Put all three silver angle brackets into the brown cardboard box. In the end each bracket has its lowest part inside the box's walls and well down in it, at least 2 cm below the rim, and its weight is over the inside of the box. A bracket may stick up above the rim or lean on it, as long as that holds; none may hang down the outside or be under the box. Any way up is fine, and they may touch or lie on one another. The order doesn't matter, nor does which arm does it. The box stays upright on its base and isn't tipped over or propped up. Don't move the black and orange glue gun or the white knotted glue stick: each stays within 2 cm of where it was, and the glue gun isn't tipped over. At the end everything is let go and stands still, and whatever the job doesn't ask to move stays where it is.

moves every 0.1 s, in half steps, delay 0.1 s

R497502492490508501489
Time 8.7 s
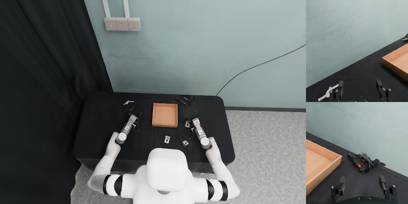C557 R576812421473511596591470529070e611785282 L469811427537511592587530462070e420784293

R497504486480516502489
R487502471470526505493
R486504461463534508500
R473500456459532512500
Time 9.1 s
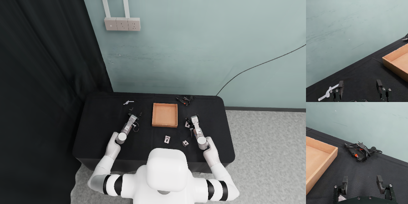C557 R576815416492532594596477516060e607787280 L469811427537511592587530462070e420784293

R476498458459532514500
R478496462461532516500
R478498462462532518500
R478496464462530520500
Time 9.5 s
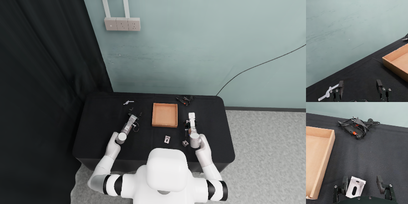C557 R573817406509561579599488497060e593793282 L469811427537511592587530462070e420784293

R476496466462528524500
R482494478472522521500
R489494487482516516500
R502498496492508503500
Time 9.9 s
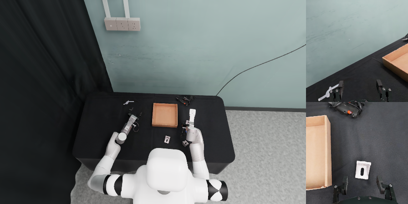C557 R569818399511579561598501482060e578796288 L469811427537511592587530462070e420784293

R502496502
hold
hold
hold
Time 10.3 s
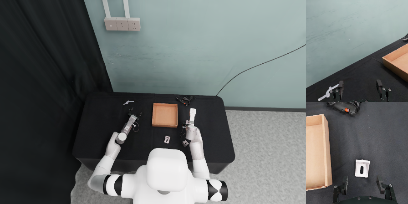C557 R569817399511579561598500481060e579795290 L469811427537511592587530462070e420784293

R505514510
R508526519
R511540529
R512546535e557482528
R511544533e555480529
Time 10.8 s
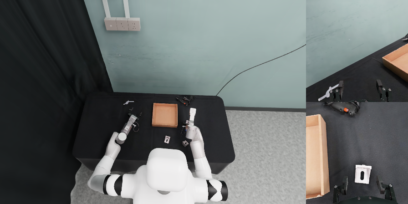C557 R570825405510579561598502481060e584794292 L469811427537511592587530462070e420784293

R515538529
R506524519
R505514512
R501504506500500500460e519490510
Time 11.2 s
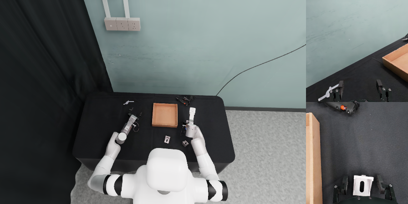C557 R572830409511579561598500481060e590791296 L469811427537511592587530462070e420784293

R500502502500500500460e521490508
R504500502500500498460
R500500502500500500465
R500500500500500500465
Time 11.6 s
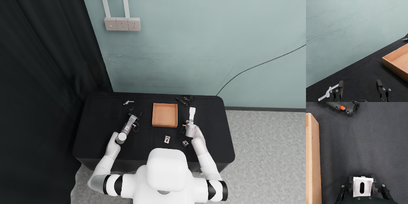C557 R572830409512579561598500481036e592790297 L469811427537511592587530462070e420784293

R500500500500500500465
R488478505
R477456508500498500490
R436426523502478502490
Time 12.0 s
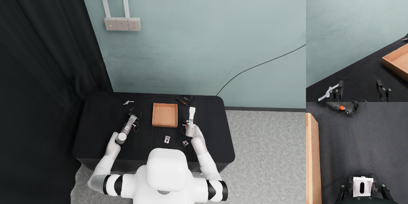C557 R570827409512579560598499482036e592789300 L469811427537511592587530462070e420784293

R411414533502460502490
R388436544502446502490e540446576
R376466547502440502490e555424589
R392498547501450494490
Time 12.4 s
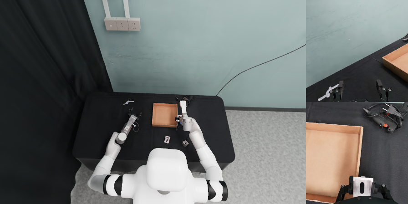C557 R546816416486579560598503519036e593782311 L469811427537511592587530462070e420784293

R390510547504460496490
R417544531502476498490
R458574518500494498490e481482526
R484568504e491492511
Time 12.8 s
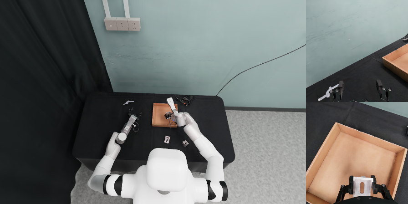C557 R530824423477578558593501536036e593774322 L469811427537511592587530462070e420784293

R496542498
R498514502
R498506500
hold
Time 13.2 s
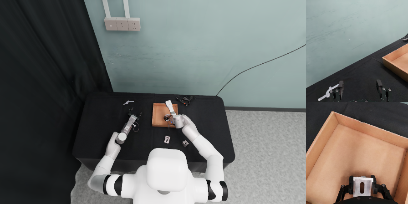C557 R530829423478579557593500536036e592773323 L469811427537511592587530462070e420784293

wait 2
R498498500500498500517
R500498500500498500517
R502486502500500500514
R502476502
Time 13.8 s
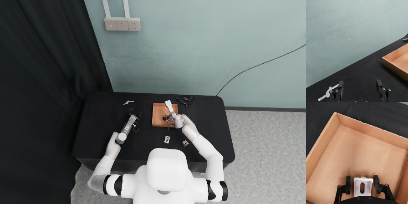C557 R529829423477579557593500537050e592773323 L469811427537511592587530462070e420784293

R502448496
R503430486
R500438462496492498483
R498460438489482495483e542474502
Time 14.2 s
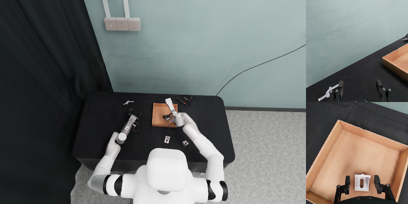C557 R529817419477580555592500539045e595771324 L469811427537511592587530462070e420784293

R500478426479468488489e552448519
R509484427474454481500
R507484429476452478500
R513488430477454472500
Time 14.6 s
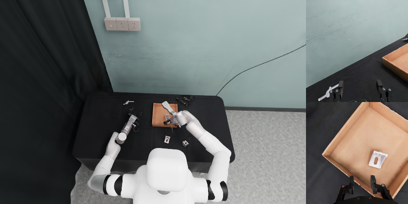C557 R527815401471591530577503564035e602756329 L469811427537511592587530462070e420784293

R515490432481452468500e506338556
R517488434483452468500
R515492434484452465500
R509496431486450465500e439390532
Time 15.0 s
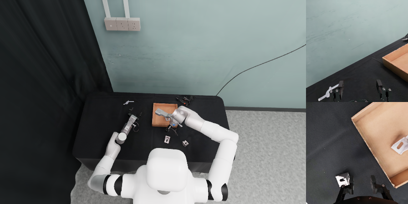C557 R529815385485599506550502586035e601731338 L469811427537511592587530462070e420784293

R505504455491460471500e436414525
R506512481496472476500
R506510497499488488500
hold
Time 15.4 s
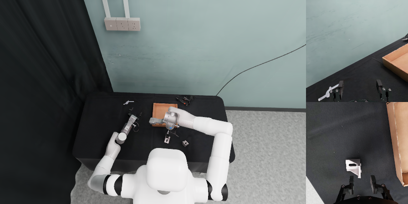C557 R529816378500600500530500595035e591718342 L469811427537511592587530462070e420784293

R502498502e498490500
Re498490500
hold
hold
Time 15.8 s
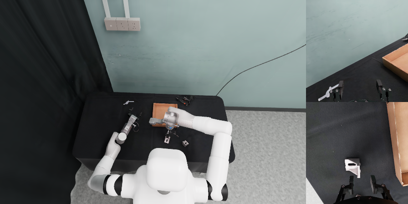C557 R529816378500600500531500595035e590717343 L469811427537511592587530462070e420784293

hold
R500512496
R497522494
R497536490
R497544490e479500506
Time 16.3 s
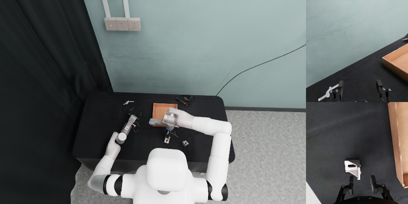C557 R529820378500600501531499595035e589718343 L469811427537511592587530462070e420784293

R499544494e473490507
R506534503
R504520504
R502514498
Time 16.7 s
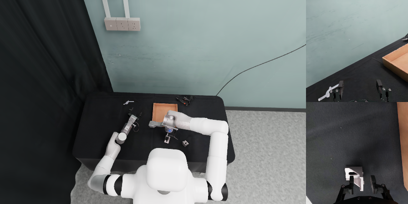C557 R529827377500600500531500595035e586718344 L469811427537511592587530462070e420784293

R500508500500500500465e484484502
R500504500500500500465e482478502
R505498506502500498478
R502498504500500500494
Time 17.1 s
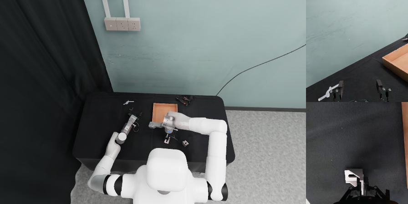C557 R529828377500600500531500595006e584717344 L469811427537511592587530462070e420784293

R500500502500500500494
R502500502502500500494
hold
R499478506
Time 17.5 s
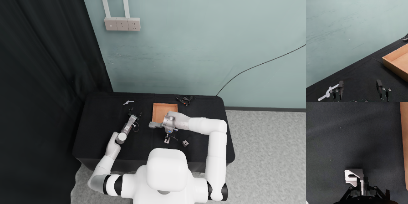C557 R529828377500600500530500595006e584715344 L469811427537511592587530462070e420784293

R496454517
R490416541505500512494
R484392556508500523494
R481404586513502529494
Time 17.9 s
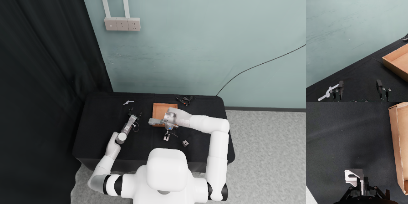C557 R526814382492600501530501595006e586710343 L469811427537511592587530462070e420784293

R473428607513502533494
R472464619512502535494
R471490628512504535494
R475540607509504527494
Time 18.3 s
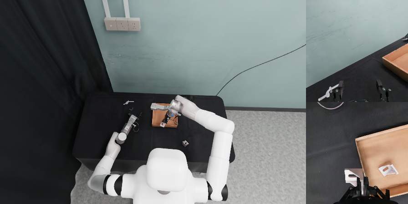C557 R520804406467594510530500595006e586712342 L469811427537511592587530462070e420784293

R477572591506502521494
R489596545501502510494
R500604516
R500576498e484564500
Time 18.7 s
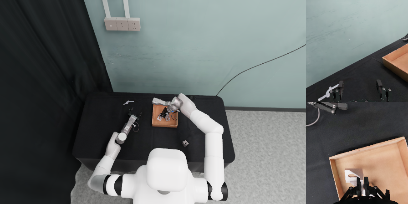C557 R516820418458590514531499595006e579726345 L469811427537511592587530462070e420784293

R502546496e494544499
R498518500
R502506502
hold
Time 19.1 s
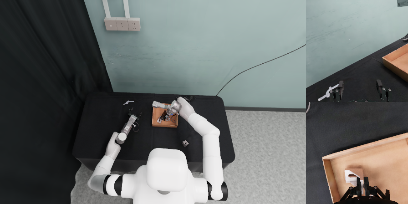C557 R517825418459590514531500595006e578733345 L469811427537511592587530462070e420784293

hold
hold
R500500500500500500540
R500500500500500500540
R502478498500500500538
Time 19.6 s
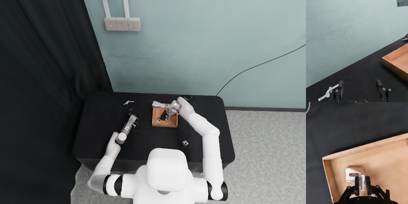C557 R516825418458590514531500595033e579731345 L469811427537511592587530462070e420784293

R502458498500500500518
R538446474500498502514
R573450442500494502510
R597468424500474502506
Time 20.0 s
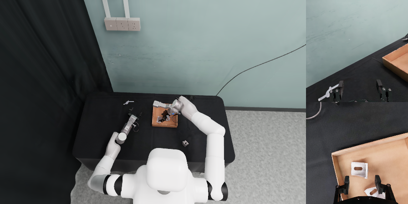C557 R523817412457590512528500596058e589725343 L469811427537511592587530462070e420784293

R598486416502454504500e604476459
R604498415500448504500e590490457
R600498415499446508500
R600498417499444506500
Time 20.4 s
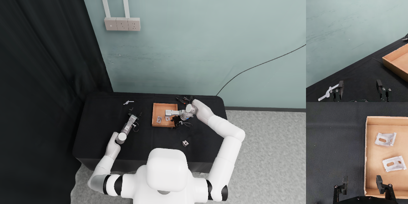C557 R542815393452588495489499599059e607720335 L469811427537511592587530462070e420784293

R604500417498444504500
R600502417496444504500
R598504418496444504500
R565512443498458504500
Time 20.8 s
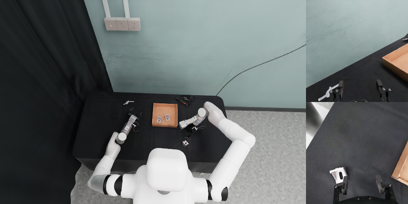C557 R562815375456586472447500585059e615720330 L469811427537511592587530462070e420784293

R533518465498472502500
R512514481498486500500
R503506494
hold
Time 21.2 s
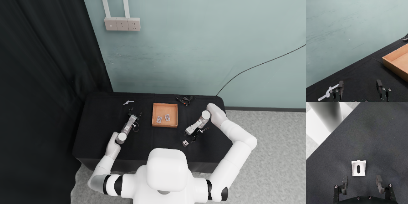C557 R566817371459585467437500577059e617721329 L469811427537511592587530462070e420784293

hold
R497514490
R490526483
R483540472
R481548470
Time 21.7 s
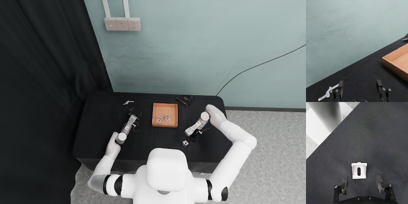C557 R564822369459585468437499578059e617722329 L469811427537511592587530462070e420784293

R481546470
R481540476
R486526485e502526498
R493516489e504522496
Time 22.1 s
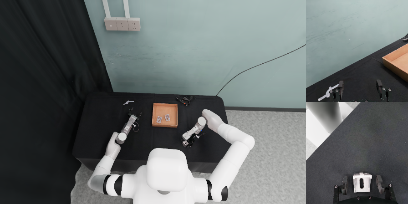C557 R561829364460585467436500577059e616725329 L469811427537511592587530462070e420784293

R493506495498500502460
R500504498500500502460
R500502500500500502460
R500500500500500500466
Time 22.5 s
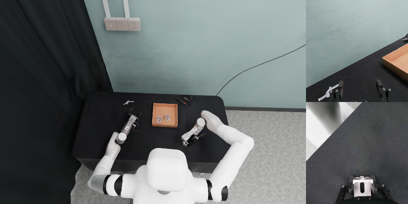C557 R560830364459585467436500577035e617727329 L469811427537511592587530462070e420784293

R502502500500500500466
R502502500500502500466
R497480506
R493460513
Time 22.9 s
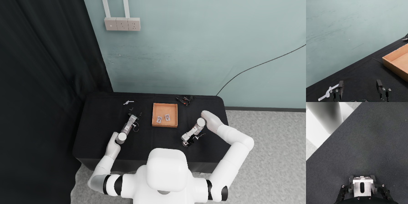C557 R560830364459585466437501577035e617726329 L469811427537511592587530462070e420784293

R485426530500520502490
R480404540498538504490
R472408561500550504490
R462424576500558504490
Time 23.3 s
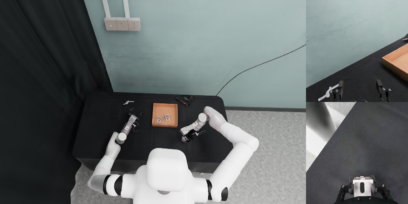C557 R556814372451584476458501591035e619721327 L469811427537511592587530462070e420784293

R453454587501558506490
R452478597501558506490
R448494598501558506490
R445498596501558506490
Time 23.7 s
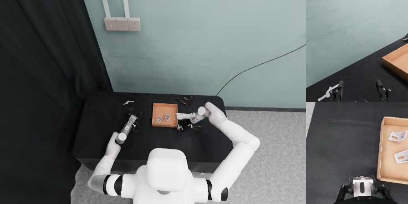C557 R545807392442582501502500600035e618720328 L469811427537511592587530462070e420784293

R445500594501558506490
R445502594501558506490
R445502594501558506490
R443502594502558504490e455552529
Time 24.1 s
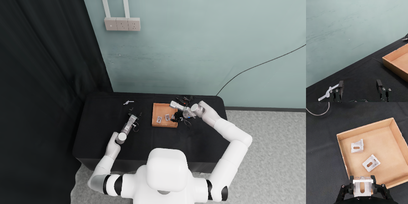C557 R535807414446579528546500589035e611726333 L469811427537511592587530462070e420784293

R443506594502558504490e443562532
R439512591501558508490
R451546571501542506490
R459578552500528504490
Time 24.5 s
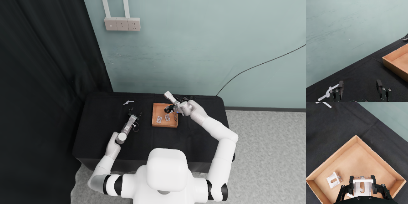C557 R525810433459577549576499565035e599737339 L469811427537511592587530462070e420784293

R483594526500516502490
R490590505
R504566498
R504540496
